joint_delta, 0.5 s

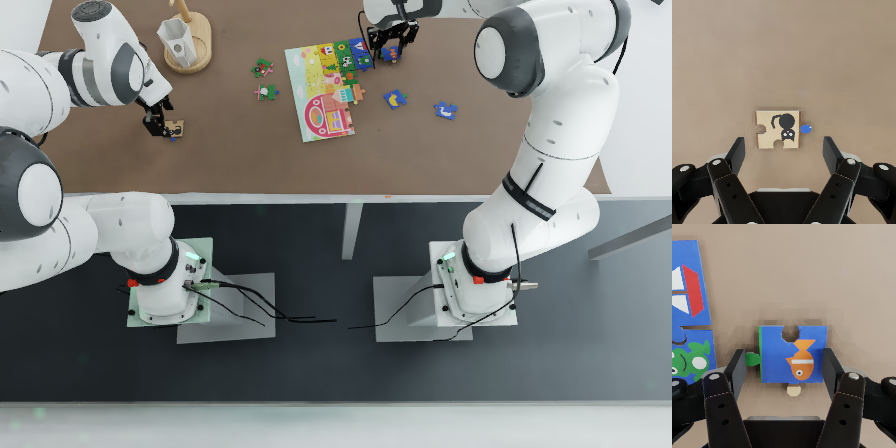R joints 14 24 5 -107 -6 130 12, 597 -196 13, 0 -3 -100, 19 -98 3, 61. L joints 2 -29 -8 -164 -5 135 89, 339 398 42, 0 0 -100, -100 -4 0, 79. Camera -250 -27 913, 33 -1 -94, 0 -100 1

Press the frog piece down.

R491511509506511510487490 L500500500500500500500499
